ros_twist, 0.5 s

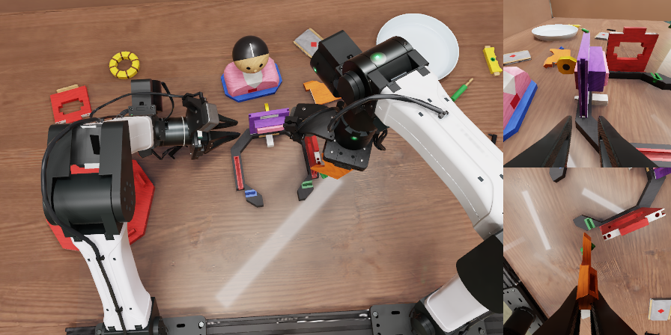R 272 -98 173, -7 4 -100, 93 -35 -8, 10. L 393 84 51, 10 -96 -26, -99 -11 1, 24. Camera 30 52 850, 33 0 -94, -6 -100 -2

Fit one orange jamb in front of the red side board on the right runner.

right_twist: {linear: {x: 0.002, y: -0.004, z: -0.037}, angular: {x: -0.13, y: -0.10, z: 0.70}}
right_gripper: {position: 0.000}
left_twist: {linear: {x: 0.000, y: 0.000, z: 0.000}, angular: {x: 0.00, y: 0.00, z: 0.00}}
left_gripper: {position: 0.025}
